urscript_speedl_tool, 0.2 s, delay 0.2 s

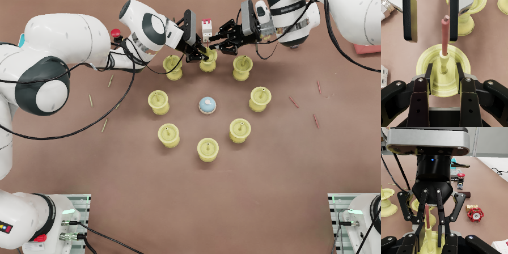R 44 914 633, -91 41 1, 0 -1 100, 32. L 17 968 622, 70 71 -1, -1 -1 -100, 32. Camera 1051, -4 95 32, 100 4 0

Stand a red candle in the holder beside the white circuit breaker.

speedl(in_tool([0.001, -0.002, 0.000, 0.00, 0.00, 0.00]), a=5) # right
rq_move(164) # right
speedl(in_tool([0.000, 0.000, 0.000, 0.00, 0.00, 0.00]), a=5) # left
rq_move(162) # left
